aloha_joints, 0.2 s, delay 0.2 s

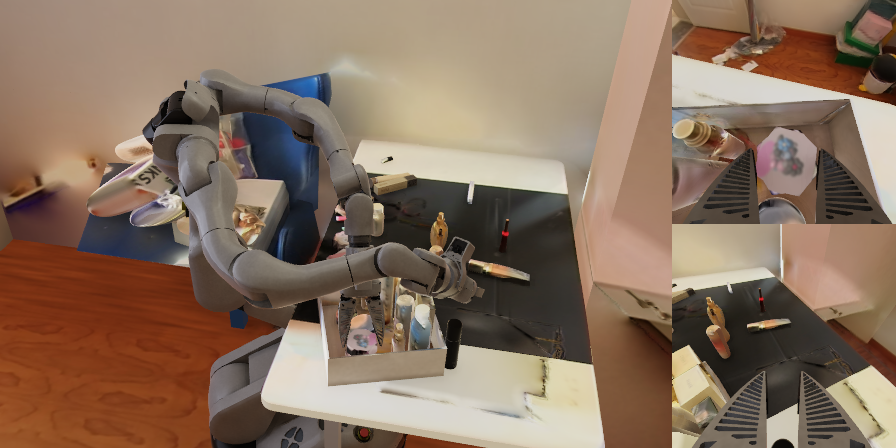R joints -57 -71 -15 -87 38 -38 59, 625 -359 209, 54 54 -64, 70 -71 0, 41. L joints -1 -18 100 -64 -73 51 -19, 359 -364 75, -4 -47 -88, -100 8 0, 82. Camera 123 -1543 1248, 12 82 -56, 99 -14 0
[-0.014, -0.323, 1.739, -1.118, -1.270, 0.886, -0.325, 0.69, -0.997, -1.243, -0.254, -1.515, 0.661, -0.670, 1.024, 0.34]

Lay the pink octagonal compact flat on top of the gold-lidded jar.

[-0.011, -0.323, 1.737, -1.118, -1.266, 0.887, -0.326, 0.79, -0.997, -1.243, -0.254, -1.515, 0.661, -0.670, 1.024, 0.35]
